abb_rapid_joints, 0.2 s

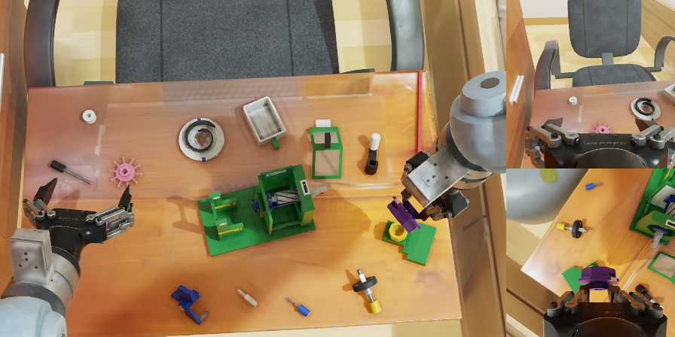R joints 33 36 -103 105 6 -12 -44, 348 -241 122, -4 9 -100, 83 56 2, 26. L joints 88 -81 -31 -114 -6 30 6, 408 210 131, 79 -13 -60, -15 -99 2, 104. Camera 102 -2 1099, 31 -2 -95, -5 -100 0
T_ROB_R: MoveAbsJ [32.9,36.3,-102.6,104.7,5.6,-11.7,-43.6], vmax, fine, tool0;
T_ROB_R: g_MoveTo 25.9;
T_ROB_L: MoveAbsJ [87.6,-80.6,-31.0,-114.3,-6.4,29.7,5.9], vmax, fine, tool0;
T_ROB_L: g_MoveTo 103.6;

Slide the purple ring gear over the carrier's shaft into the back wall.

T_ROB_R: MoveAbsJ [31.1,30.7,-102.1,106.7,3.5,-9.7,-34.7], vmax, fine, tool0;
T_ROB_R: g_MoveTo 15.2;
